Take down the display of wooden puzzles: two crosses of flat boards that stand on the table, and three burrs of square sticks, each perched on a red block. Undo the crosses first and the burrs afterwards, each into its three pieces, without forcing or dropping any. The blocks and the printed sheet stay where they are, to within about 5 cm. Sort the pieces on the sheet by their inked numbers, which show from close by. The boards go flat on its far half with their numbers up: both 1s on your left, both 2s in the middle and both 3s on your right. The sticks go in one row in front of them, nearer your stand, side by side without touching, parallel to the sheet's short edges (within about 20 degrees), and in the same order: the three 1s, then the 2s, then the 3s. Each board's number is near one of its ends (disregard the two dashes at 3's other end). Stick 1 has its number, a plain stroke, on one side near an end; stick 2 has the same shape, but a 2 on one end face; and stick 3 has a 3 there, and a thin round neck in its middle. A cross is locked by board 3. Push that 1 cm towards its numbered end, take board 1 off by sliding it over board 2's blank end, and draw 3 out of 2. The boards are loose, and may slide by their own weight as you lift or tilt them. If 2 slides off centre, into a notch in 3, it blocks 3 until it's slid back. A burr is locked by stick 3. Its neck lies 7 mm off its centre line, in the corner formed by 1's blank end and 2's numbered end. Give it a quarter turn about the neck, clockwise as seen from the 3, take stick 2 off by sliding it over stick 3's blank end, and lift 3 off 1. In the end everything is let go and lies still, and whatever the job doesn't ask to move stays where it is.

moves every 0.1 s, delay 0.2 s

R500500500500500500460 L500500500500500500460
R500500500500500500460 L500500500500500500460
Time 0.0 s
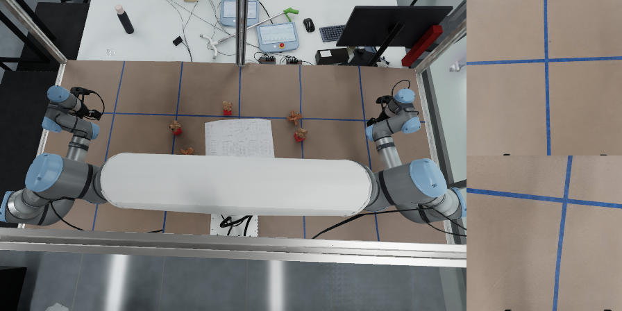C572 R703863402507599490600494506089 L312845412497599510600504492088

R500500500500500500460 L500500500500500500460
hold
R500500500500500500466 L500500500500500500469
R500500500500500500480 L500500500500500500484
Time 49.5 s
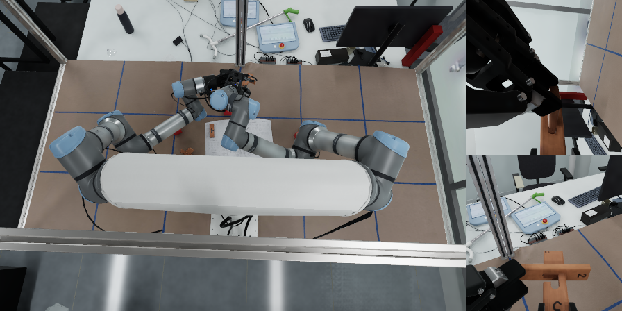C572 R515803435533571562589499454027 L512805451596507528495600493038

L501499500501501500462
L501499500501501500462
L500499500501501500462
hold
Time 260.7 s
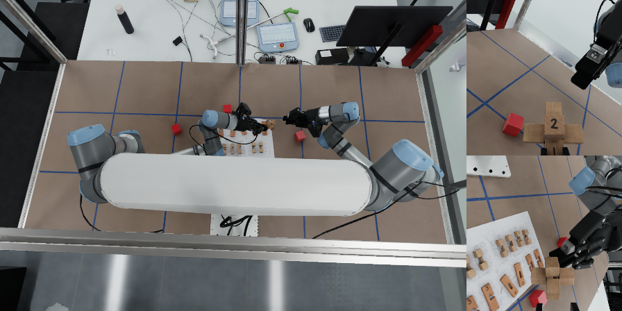C572 R566818396420558514447420528031 L545831391587549505531452418018

L471519507492497517490
L463522507490497521490
L455524507489496523490
L446525505487495525490
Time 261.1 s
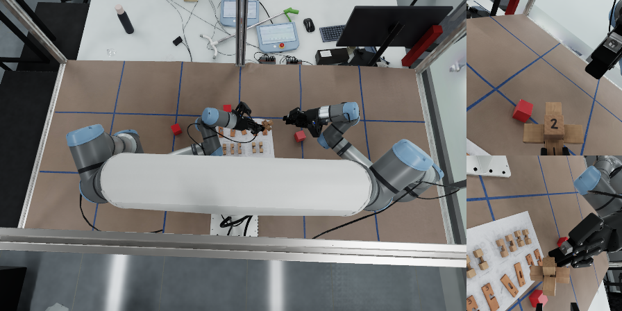C572 R566818396420558514447420528031 L541835393581558504538453420018

L439524503485494527490
L432521500482492528490
L426518496481491528490
L421514492479490528490
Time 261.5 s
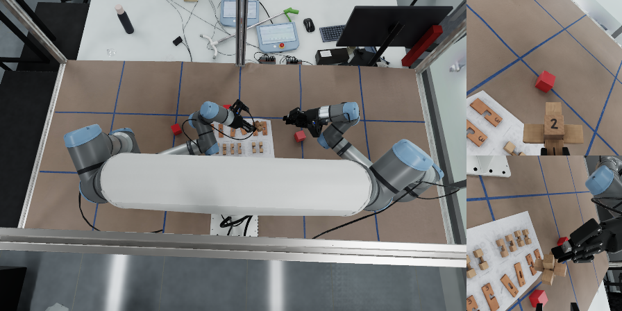C572 R566818396420558514447420528031 L531840394569572501548454425018

L419509487478489527490
L418504483478488526490
L419499480477487525490
L422494477478486523490
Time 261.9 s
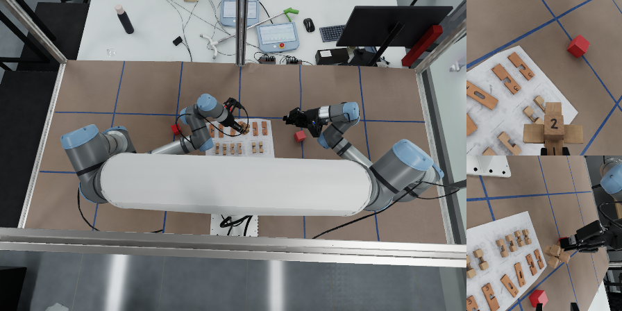C572 R566818396420558514447420528031 L511845394548588492566458438018

L426491475479485521490
L432488474480485519490
L439486474481486517490
L447486476483487514490
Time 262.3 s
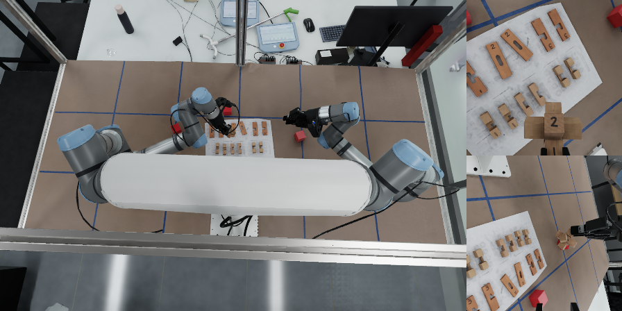C572 R566818396420558514447420528031 L494845390532593481579463452018

L455486478486489512490
L465488482489490509490
L474491487492493506490
L484494492495495504490
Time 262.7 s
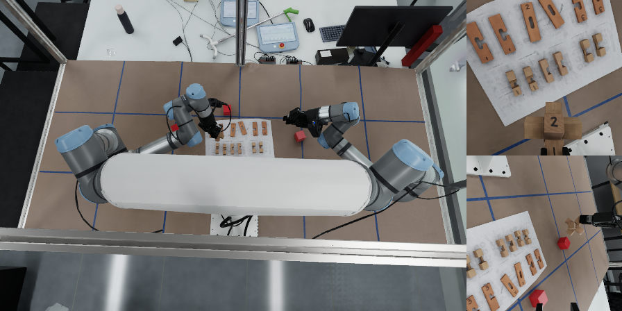C572 R566818396420558514447420528031 L478841384521593469590469468018

L490496496497497502490
L495497498
L497498499
hold
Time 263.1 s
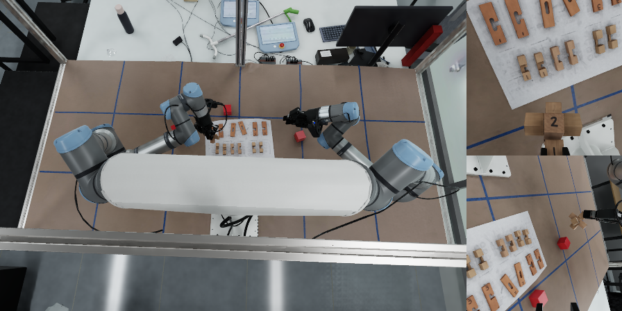C572 R566818396420558514447420528031 L473840381518592465592472474018

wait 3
R499501500
R496502500499501501500
R492504501496503502500
R487506502493505503500
R481509502490508504500
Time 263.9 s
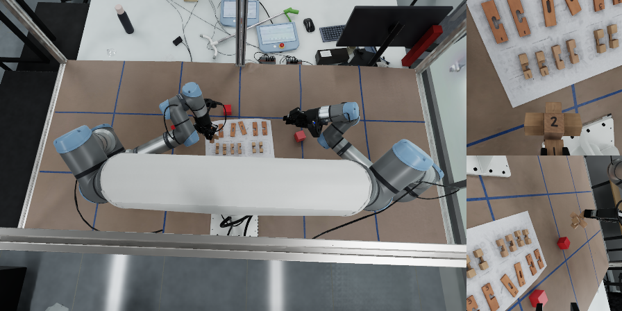C572 R566818396420558514447420529031 L473839381518592465593472474018

R475511503486511505500
R470514503483513506500
R465516502480515508500
R460517501477517509500
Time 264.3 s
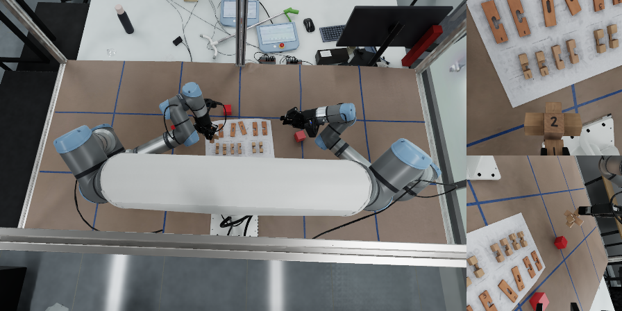C572 R562820396418556514452421538031 L473839381518592465593472474018

R455519500474519510500
R451520499471520511500
R448521497469521512500
R445521495467522513500
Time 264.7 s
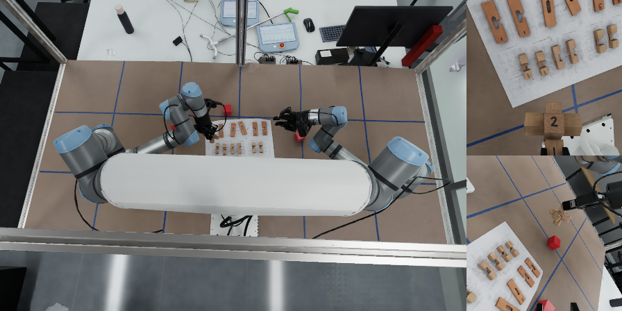C572 R553824397416552516465426557031 L473839381518592465593472474018

R443521492465523514500
R441522490463523515500
R440522487461523516500
R440521484459523517500
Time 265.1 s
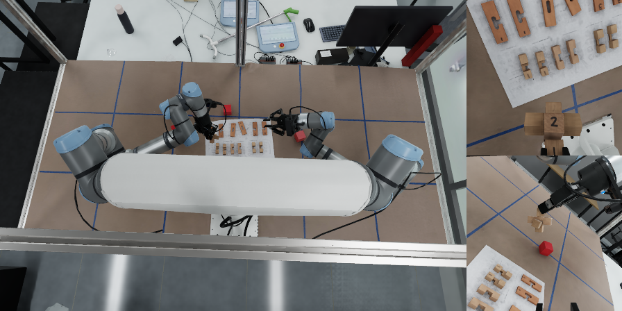C572 R542828397414548518482439577031 L473839381518592465593472474018

R440521482458523518500
R440520479457522518500
R442519477457522518500
R443518475457521518500
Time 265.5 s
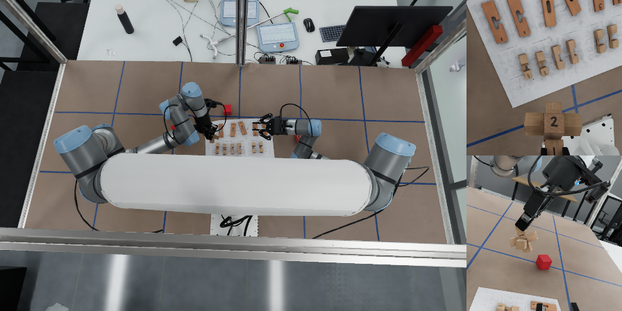C572 R526834394411540521509470595031 L473839381518592465593472474018

R446517473457520518500
R448516472458519518500
R451515471459518518500
R455514471461517517500
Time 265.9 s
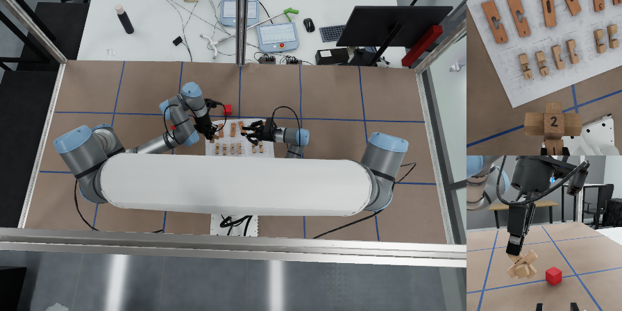C572 R514838390409534524527503596031 L473839381518592465593472474018

R459513471463515516500
R463512472465514515500
R467511474468513514500
R470509476471511513500
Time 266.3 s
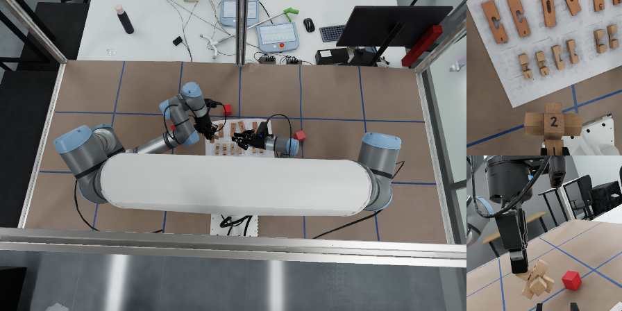C572 R501841383408527528538542583031 L473839381518592465593472474018

R475508478474510511500
R479506481478508510500
R483505484483506508500
R488504488487504506500
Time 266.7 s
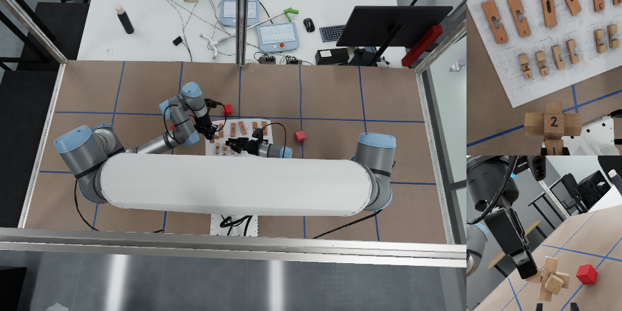C572 R494844377408524531539565566031 L473839381518592465593472474018

R492503492492503503500
R495502496495502502500
R497501498
R498501499
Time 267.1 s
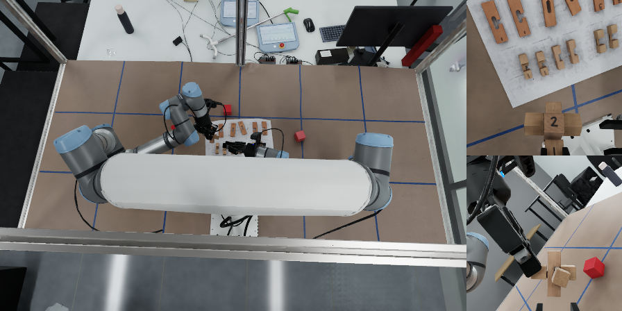C572 R490845374408522532537574556031 L473839381518592465593472474018

hold
hold
hold
hold
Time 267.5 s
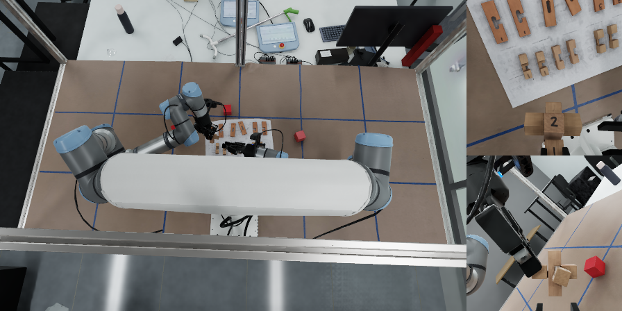C572 R490845374408522533537575554031 L473839381518592465593472474018

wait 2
R498499505495500500500
R495499510489500501500
R495499511488500501500
R494498515486501501500
R494497516485501501500
R493497516485501501500
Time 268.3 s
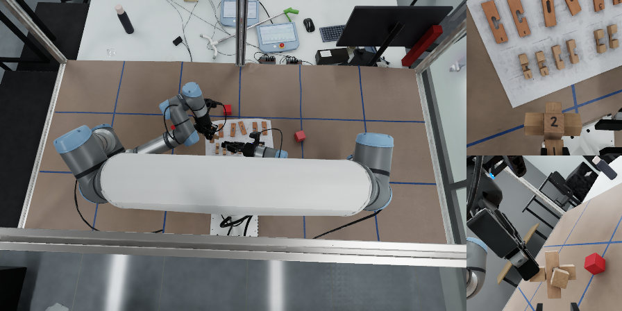C572 R489845375408523531537579549031 L473839381518592465593472474018

R494497515487501501500
R494497514488501501500
R495497513489501500500
R495497512489501500500
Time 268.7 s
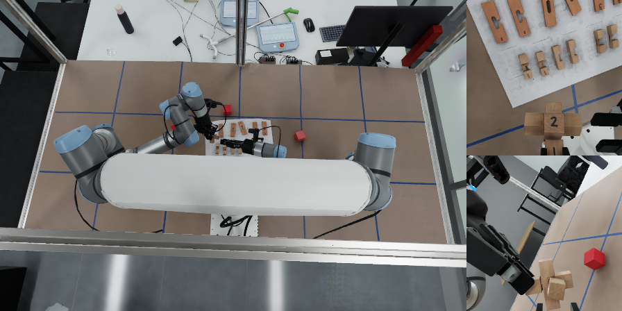C572 R487844379408526529536585539031 L473839381518592465593472474018

R496497512490501500500
R496497511490501501500
R497498510492501501500
R496499508494500501500
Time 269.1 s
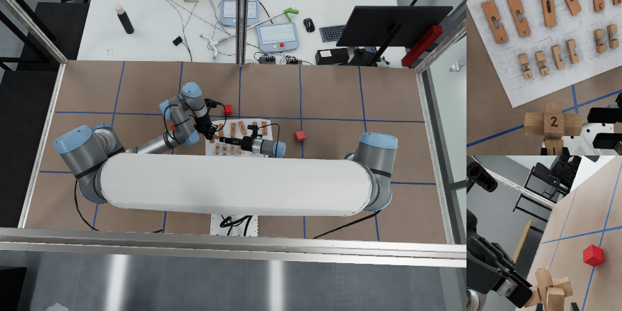C572 R486844382408528527536588531031 L473839381518592465593472474018

R495500506496500500500
R495500504
R495501503
R495501503
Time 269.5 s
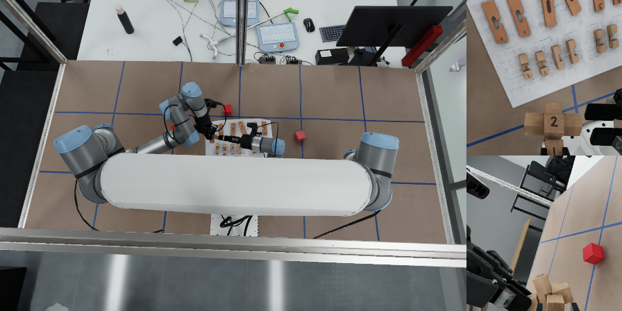C572 R485844383408528526535590526031 L473839381518592465593472474018

R496501502
R496501502
R496500502
R496500502
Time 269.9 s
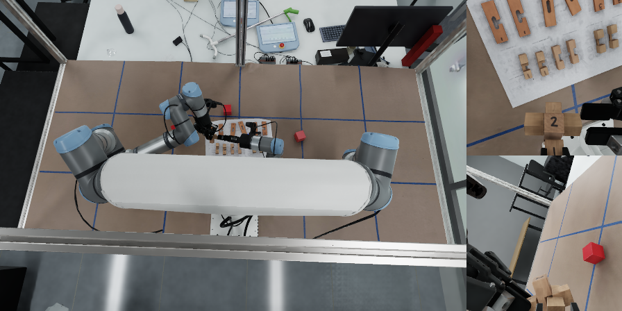C572 R484844384408529526535590525031 L473839381518592465593472474018

R496500502
R496501502
R497501502
R497501502
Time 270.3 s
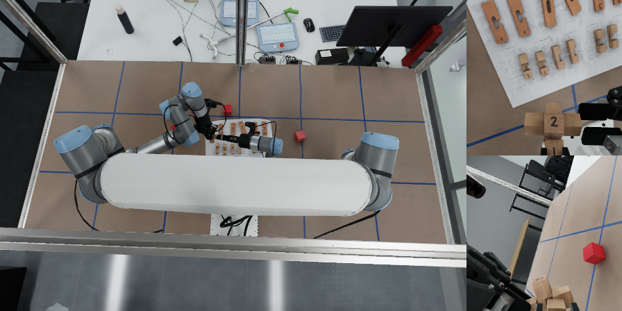C572 R483844384408529526535590525031 L473839381518592465593472474018

R497500502
R497500501
R498499501
hold
